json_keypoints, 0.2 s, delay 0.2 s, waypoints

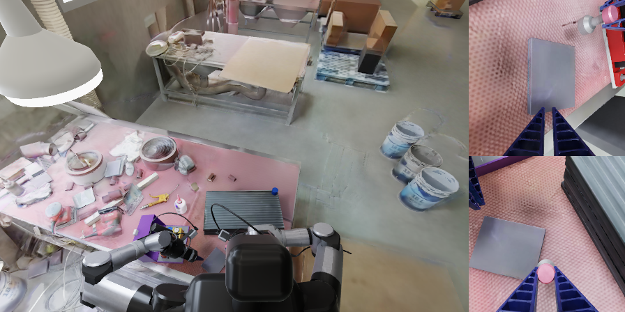R 311 51 96, 23 49 -84, 91 -42 0, 20. L 264 181 69, 0 -65 -76, -51 -65 56, 11. Camera -73 43 1234, 66 -3 -75, -2 -100 2
{"right": {"points": [284.1, -8.4, 196.6, 293.2, 58.8, 95.6, 329.2, 42.2, 95.6]}, "left": {"points": [264.4, 259.1, 159.4, 256.6, 170.5, 77.3, 272.3, 190.6, 59.9]}}

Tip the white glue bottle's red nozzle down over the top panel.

{"right": {"points": [288.6, -51.4, 216.4, 309.6, 11.4, 115.6, 331.2, -0.8, 115.6]}, "left": {"points": [282.5, 261.6, 190.9, 263.9, 149.3, 126.4, 315.2, 221.0, 70.9]}}
